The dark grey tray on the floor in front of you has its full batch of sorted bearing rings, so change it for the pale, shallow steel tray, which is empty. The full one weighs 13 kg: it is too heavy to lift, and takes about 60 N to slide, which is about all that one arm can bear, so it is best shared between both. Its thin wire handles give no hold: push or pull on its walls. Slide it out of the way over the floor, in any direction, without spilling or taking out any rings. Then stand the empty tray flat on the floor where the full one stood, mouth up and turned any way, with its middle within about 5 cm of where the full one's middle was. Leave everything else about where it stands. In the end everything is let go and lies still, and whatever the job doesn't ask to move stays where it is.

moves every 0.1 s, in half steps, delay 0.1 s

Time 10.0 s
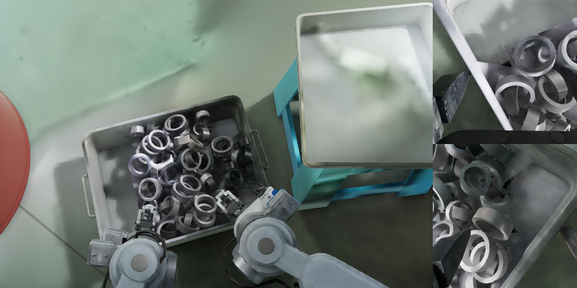C569 R511772319487589543572539442088e597698238 L460772305489592537513464592087e439694192

hold
hold
R500492516 L496494516506500501500
R501488530504502500500 L493490529508498503500
R502482540508502501500 L488482539510498503500
R499474550512502501500 L485472549514500503500
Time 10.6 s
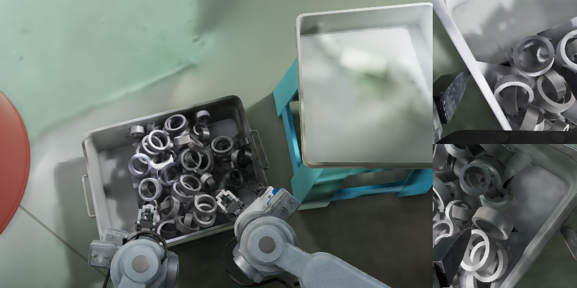C569 R510772319487590542572538442089e597698238 L460772305488592537513464592090e439694192

R498472558514502501500 L482470557514500503500
R498470566514504503500 L482468565516500504500
R497470574514504503500 L479468574516500504500
R494470580514504503500 L476468578516500504500
R500500500500500500500 L500500500500500500500
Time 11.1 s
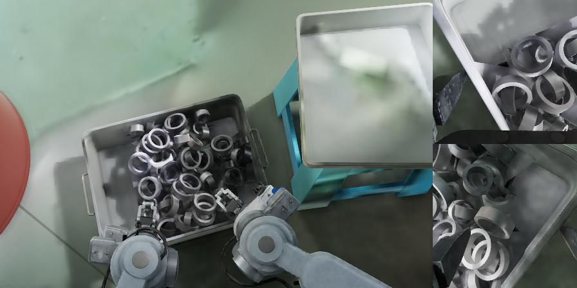C569 R510771320486589543572539442090e597698239 L459772307489592538513464592094e439694193

R500500500500500500500 L500500500500500500490
R504506502 L500496498502500500504
R504506498 L500496502
R504506498 L500496504
R504506496 L500496504
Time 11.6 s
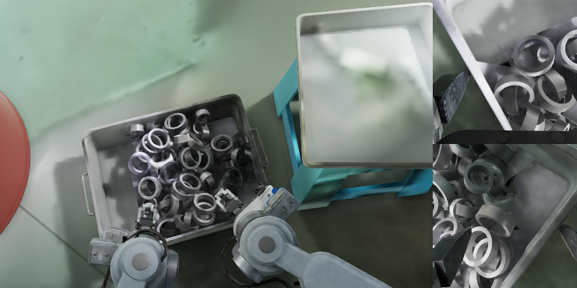C569 R510771320486589543572539442088e597698239 L459772306489592538513464592088e439694193

R504506496 L500496504
R509506513500502498500 L496492518504500500500
R511506529502504496500 L491490531506502501500
R508496539506504499500 L488482541508500503500
R506482547512502501500 L485474549512500503500
R500500500500500500500 L500500500500500500500
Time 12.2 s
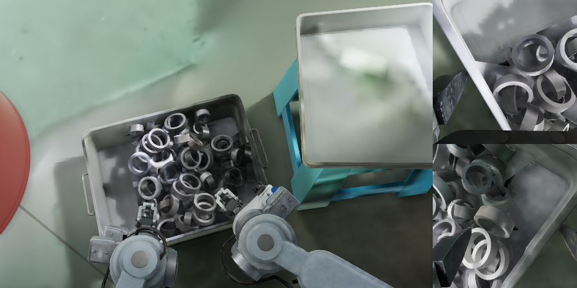C569 R510771320487590542571538441089e597698239 L460772307489592537514465592092e439694193

R500500500500500500500 L500500500
R502504498 L500502498
R502504498
R502504498
hold
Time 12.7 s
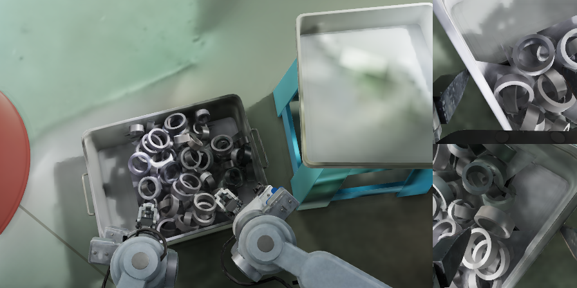C569 R510772320486589543571539441089e597698239 L460772306489592537514464592089e439694193

hold
R507500515504502498500 L497498514502500500500
R511498529506502499500 L491492527506500503500
R508488539508502499500 L488484537508500503500
R506478547512502501500 L486476545512500503500
R504476561512504501500 L480474556514500503500
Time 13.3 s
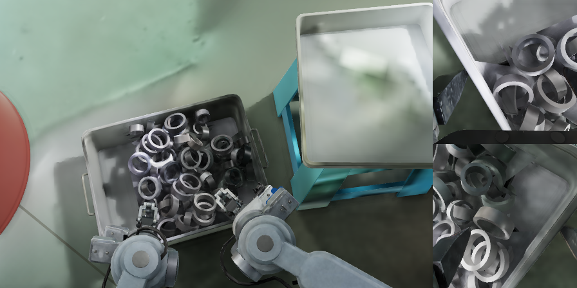C569 R510772320487589543571539441090e597698239 L460773307489592537514464592092e439694194

R501474574514504503500 L477472570514500503500
R497474592514506503500 L473472590516498504500
R500500500500500500500 L500500500500500500490
R500500500500500500500 L500500500
R502506496 L500496498502500500494
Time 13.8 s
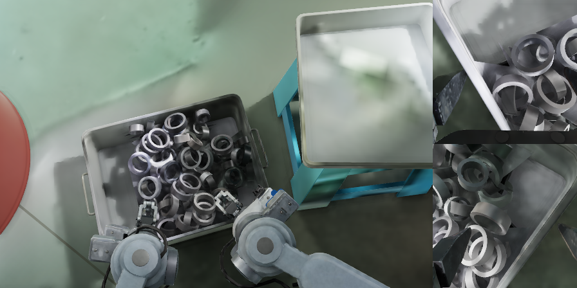C569 R510772320487590543571538441087e597698239 L460773307489592537514465593089e439694194

R501506486 L500494502
R501504488 L500494504
R501502494 L500494504
R501502494 L500494504
R505498509502500498500 L494490518504500500500
R508492523506502499500 L491484529506502501500
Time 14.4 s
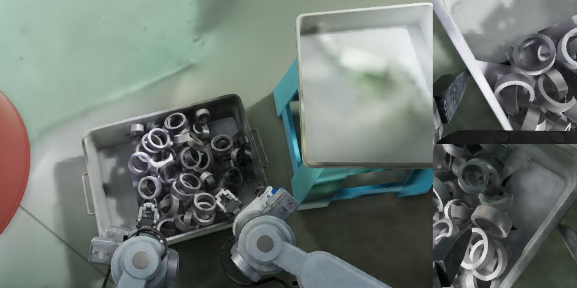C569 R510772320487590543571538441087e596698239 L460773306489592537514464592088e439694193

R505486531508502501500 L488478537510502503500
R503478536510502501500 L484472545514500503500
R499476552510502501500 L480470560514498503500
R495476568512504503500 L477468576516498504507
R493474590514506505500 L470466598516498504500
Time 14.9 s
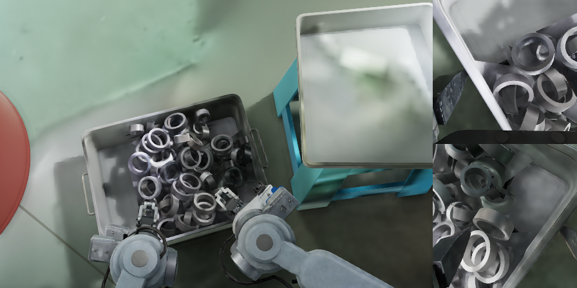C569 R510772321487590543570538440091e596698240 L460773307490592537514464592093e439694193

R490474608514506505500 L465466617518498504500
R500500500500500500500 L500500500500500500500
R500500500500500500500 L500500500500500500500
R499502514 L495502510
R498504500 L501508494
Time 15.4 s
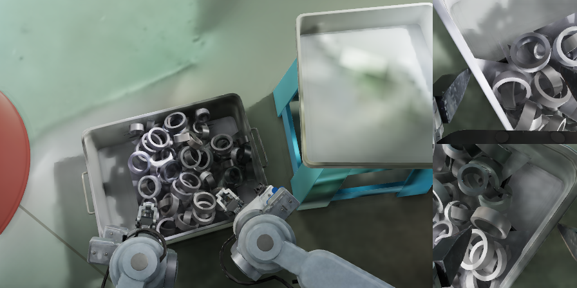C569 R510772320488590542570538440087e597698240 L460771307490592538514463592087e438694193

R498504496 L501508494
R498504496 L501508494
R498502496 L501508494
R498502496 L501506494
L501504494
